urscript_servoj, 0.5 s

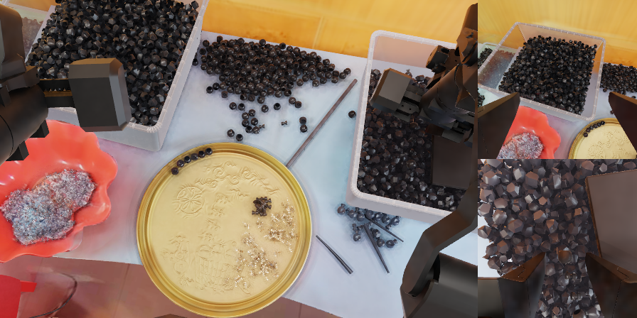R joints -9 137 127 -71 1 5, 497 -236 78, 17 -4 -98, -26 -97 0, 37. L joints 16 73 84 -52 1 1, 341 243 316, 73 19 -65, 24 -97 -1, 86. Camera 166 6 657, 34 7 -94, 20 -98 0
servoj([-0.1598, 2.3865, 2.2238, -1.2324, 0.0166, 0.0941]) # right
rq_move(146) # right
servoj([0.2776, 1.2755, 1.4603, -0.8994, 0.0180, 0.0260]) # left
rq_move(0) # left

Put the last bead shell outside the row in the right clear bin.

servoj([-0.1553, 2.3108, 2.1872, -1.2373, 0.0230, 0.0978]) # right
rq_move(156) # right
